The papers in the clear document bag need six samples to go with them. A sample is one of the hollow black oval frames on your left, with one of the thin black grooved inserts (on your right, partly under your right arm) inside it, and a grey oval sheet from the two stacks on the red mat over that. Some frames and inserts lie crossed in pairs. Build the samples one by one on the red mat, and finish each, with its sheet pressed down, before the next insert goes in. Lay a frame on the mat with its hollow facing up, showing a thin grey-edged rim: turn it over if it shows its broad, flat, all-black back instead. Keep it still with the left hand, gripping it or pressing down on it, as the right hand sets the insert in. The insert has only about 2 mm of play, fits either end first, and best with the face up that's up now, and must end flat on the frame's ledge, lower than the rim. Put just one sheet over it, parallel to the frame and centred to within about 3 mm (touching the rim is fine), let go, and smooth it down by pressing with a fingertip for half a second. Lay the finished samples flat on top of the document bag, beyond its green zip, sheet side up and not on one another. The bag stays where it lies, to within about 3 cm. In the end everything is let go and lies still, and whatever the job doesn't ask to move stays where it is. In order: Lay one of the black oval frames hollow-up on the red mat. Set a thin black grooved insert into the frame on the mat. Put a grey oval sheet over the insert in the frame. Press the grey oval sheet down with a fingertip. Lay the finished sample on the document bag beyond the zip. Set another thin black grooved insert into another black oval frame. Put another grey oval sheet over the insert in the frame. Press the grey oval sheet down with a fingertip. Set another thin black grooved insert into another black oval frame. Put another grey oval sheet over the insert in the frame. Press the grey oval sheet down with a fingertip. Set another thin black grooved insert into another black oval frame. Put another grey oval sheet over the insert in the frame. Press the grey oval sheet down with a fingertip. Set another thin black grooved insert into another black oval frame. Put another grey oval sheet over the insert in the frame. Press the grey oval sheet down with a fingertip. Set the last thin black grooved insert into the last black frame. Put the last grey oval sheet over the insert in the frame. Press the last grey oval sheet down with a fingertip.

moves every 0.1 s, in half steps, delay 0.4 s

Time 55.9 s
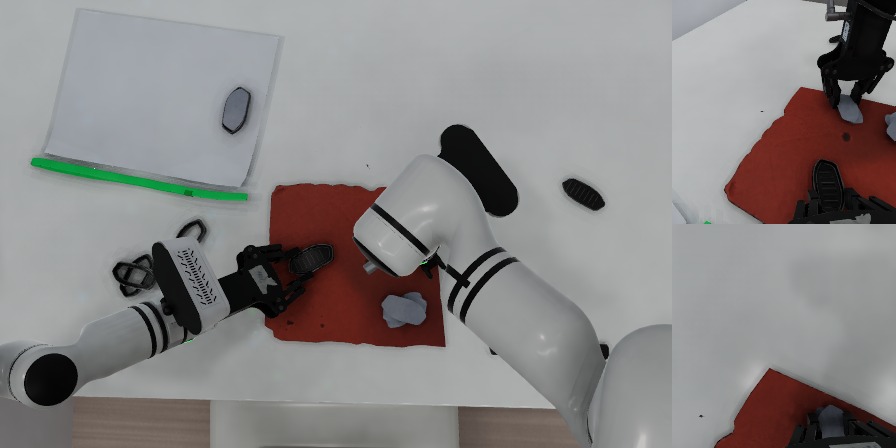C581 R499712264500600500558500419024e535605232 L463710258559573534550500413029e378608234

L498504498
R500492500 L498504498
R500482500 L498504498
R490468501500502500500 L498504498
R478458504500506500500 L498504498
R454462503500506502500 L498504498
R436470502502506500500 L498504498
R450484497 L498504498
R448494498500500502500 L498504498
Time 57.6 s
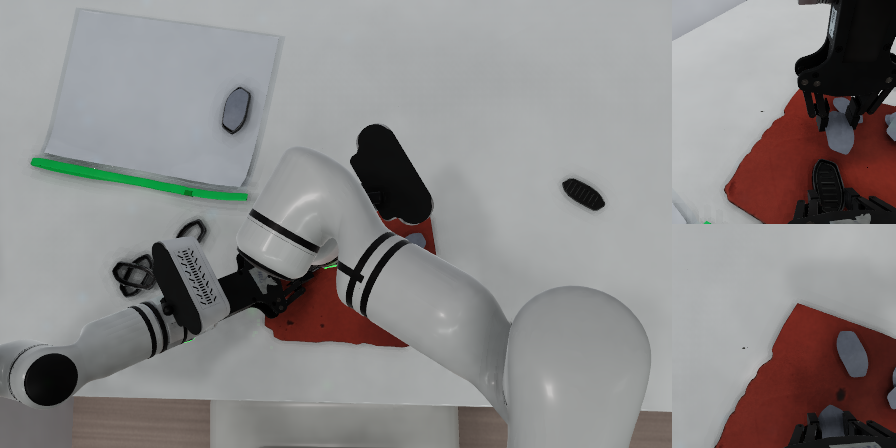C581 R478702263500600499551500414024e522602238 L463710258559573534550500413029e378608234

R482504497 L498504498
R484504499 L498504498
R488504499 L498504498
R488504499 L498504498
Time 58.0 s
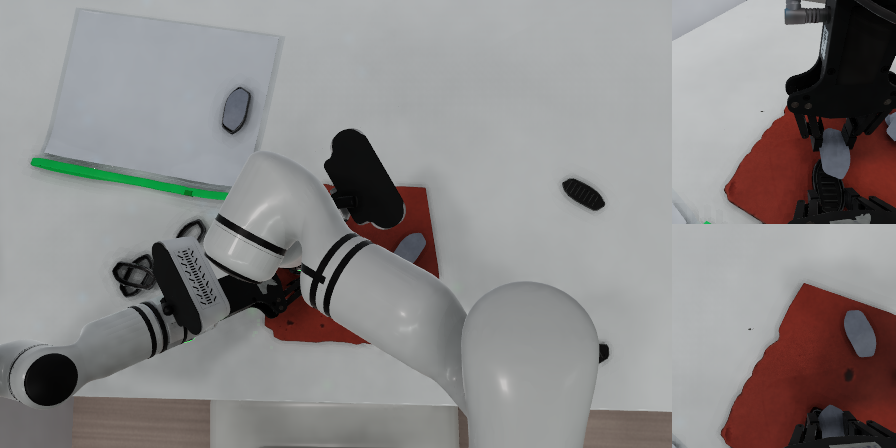C581 R472703262500600499550499414024e516603239 L463710258559573534550500413029e378608234

R488504499 L498504498
R488504499 L498504498
R494502500 L498504498
L498504498
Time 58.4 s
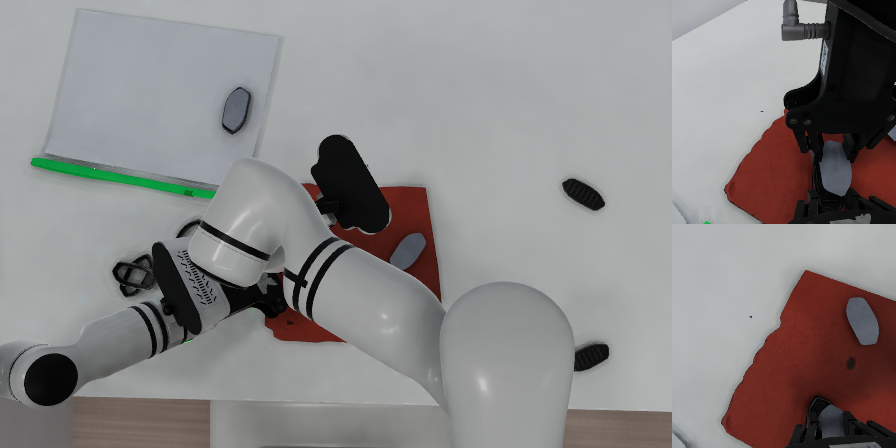C581 R469703261500600499550499414024e514604238 L463710258559573534550500413029e378608234

L498504498
L498504498
L498504498
L498504498
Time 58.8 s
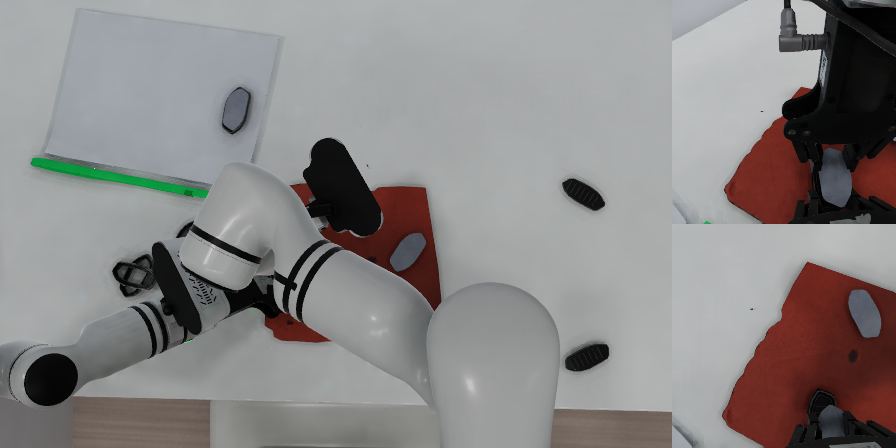C581 R468704260500600499550499414024e512604238 L463710258559573534550500413029e378608234

L498504498
L498504498
L498504498
R502514500500496500500 L498504498
R502526500500492500500 L498504498
R504528498500494500500 L498504498
R504524498500496500500 L498504498
R504518498 L498504498
R502512500 L498504498
R500506500 L498504498
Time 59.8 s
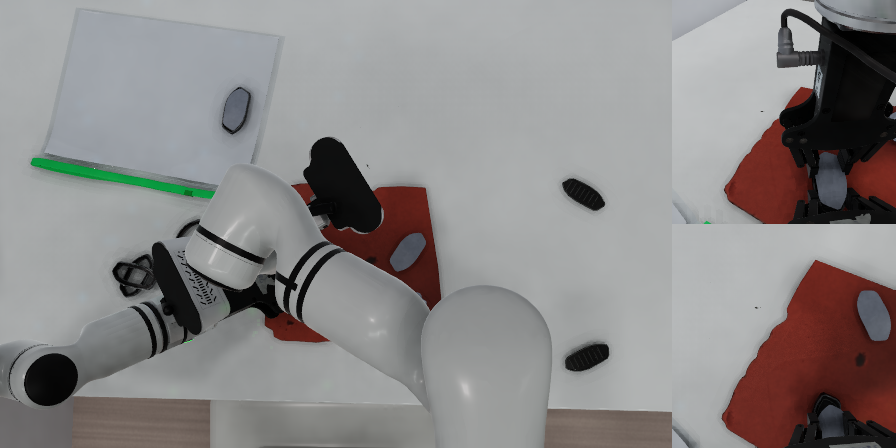C581 R468707261500600500553500415024e511605238 L463710258559573534550500413029e378608234

L498504498
R500500498500500500514 L498504498
R502500500500500500507 L498504498
R502494500 L498504498
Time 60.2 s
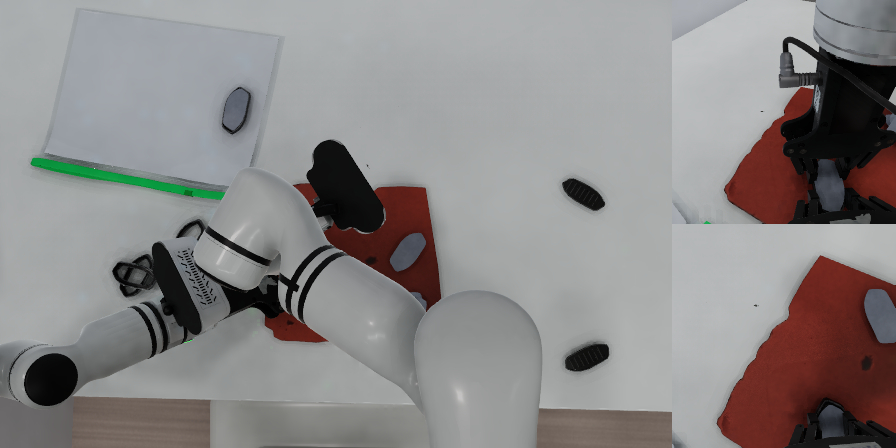C581 R468710261500600500554500416024e511607237 L463710258559573534550500413029e378608234

R500486500 L498504498
R503490490500504500486 L498504498
R505494484500506500486 L498504498
R509498483500504500491e516492505 L498504498
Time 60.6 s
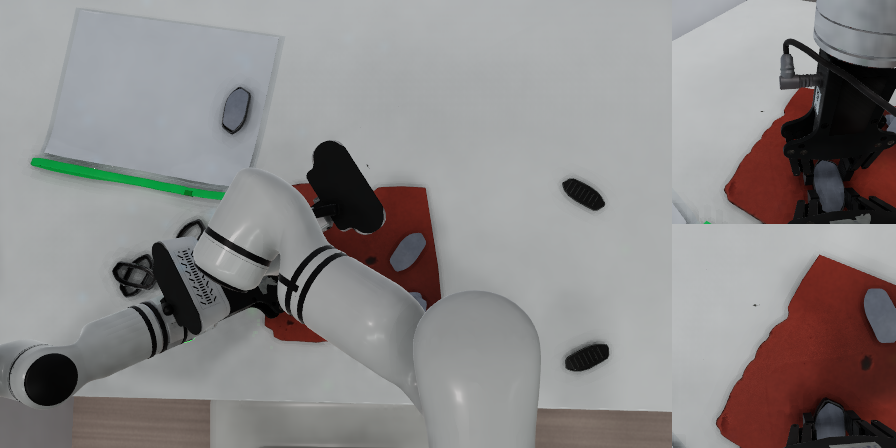C581 R468710261500600500554500416032e511607237 L463710258559573534550500413029e378608234

R505504492e508494503 L498504498
R504510498 L498504498
R502510498 L498504498
R504510496 L498504498
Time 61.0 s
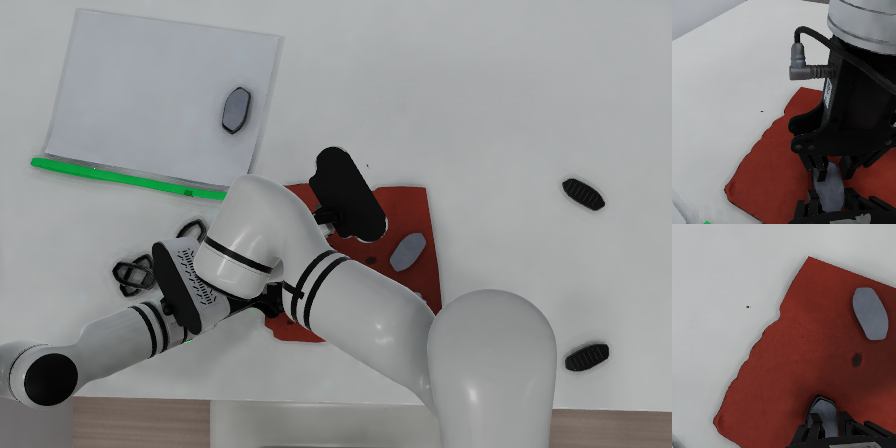C581 R469708259500600500552500414019e513606237 L463710258559573534550500413029e378608234

R504510496 L498504498
R504508496 L498504498
R504504496 L498504498
R504504496 L498504498
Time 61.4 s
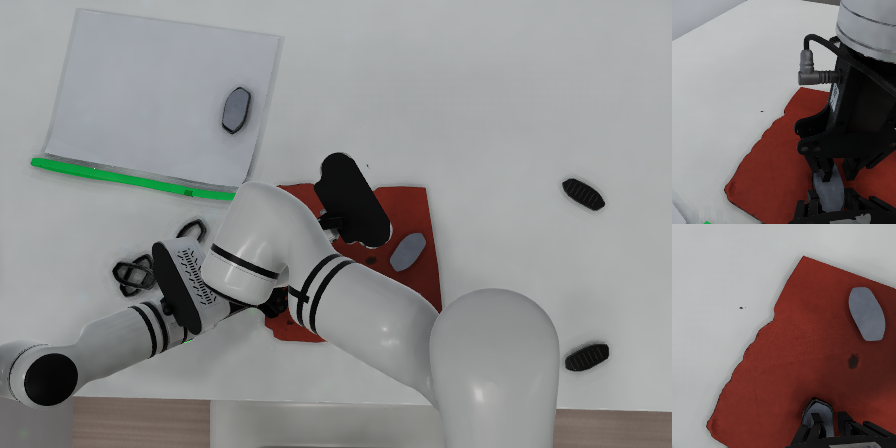C581 R469710258500600500552501414018e514606237 L463710258559573534550500413029e378608234

R504504496 L498504498
R504504496 L498504498
R504504496 L498504498
R504504496 L498504498
